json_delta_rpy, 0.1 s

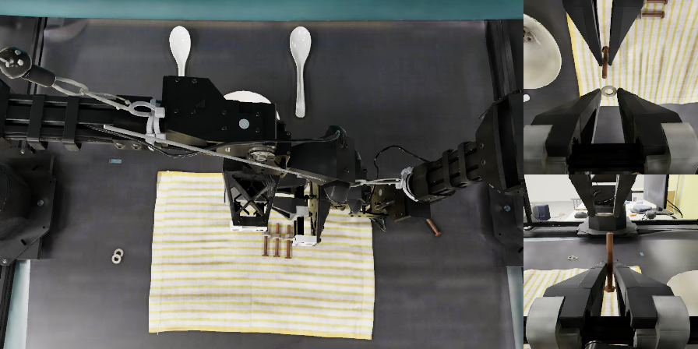R 7 23 90, 1 99 10, 100 -1 -1, 4. L 3 40 152, -1 12 -99, -100 0 1, 14. Camera -162 6 797, 27 1 -96, 2 -100 -1

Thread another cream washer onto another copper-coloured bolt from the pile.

{"right": {"grip": 0.00}, "left": {"position": {"x": 0.7, "y": 0.3, "z": -0.1}, "rotation": {"roll": 0.0, "pitch": -0.1, "yaw": -0.1}, "grip": 0.00}}
